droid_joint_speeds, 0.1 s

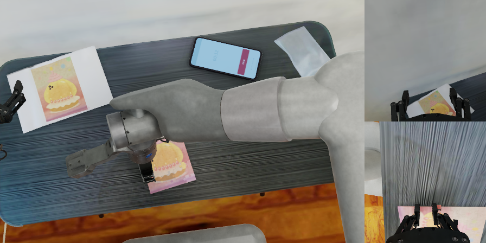R joints 93 -1 -119 -81 66 53 34, 322 86 15, -11 4 -99, 98 18 -10, 21. L joints 4 12 -30 -126 0 49 -48, 460 317 233, 93 -25 -28, -27 -96 -1, 70. Camera 144 27 964, 28 -3 -96, -12 -99 0

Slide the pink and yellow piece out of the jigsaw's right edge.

[-0.03, -0.08, 0.03, 0.05, 0.02, 0.04, -0.02, 0.69, 0.00, 0.00, 0.00, 0.00, 0.00, 0.00, 0.00, 0.00]
